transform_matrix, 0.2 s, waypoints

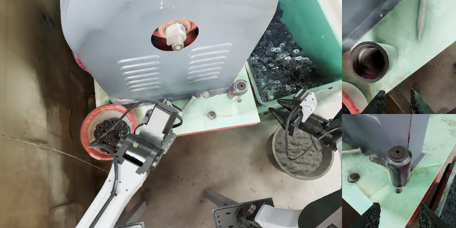R 324 -361 142, 72 51 -47, 57 -82 -1, 39. L 317 14 132, 38 -13 -91, -64 -75 -16, 26. Camera 185 -2 801, 25 -4 -97, -17 -99 0
right matrix: 0.396 0.572 0.718 0.324 0.262 -0.820 0.509 -0.361 0.880 -0.013 -0.475 0.142; gripper: 0.039
left matrix: 0.669 -0.638 0.382 0.317 -0.644 -0.754 -0.130 0.014 0.371 -0.160 -0.915 0.132; gripper: 0.026

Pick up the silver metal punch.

right matrix: 0.327 0.615 0.717 0.324 0.248 -0.788 0.563 -0.385 0.912 -0.007 -0.410 0.147
left matrix: 0.633 -0.663 0.399 0.335 -0.681 -0.722 -0.119 -0.022 0.367 -0.197 -0.909 0.120; gripper: 0.025
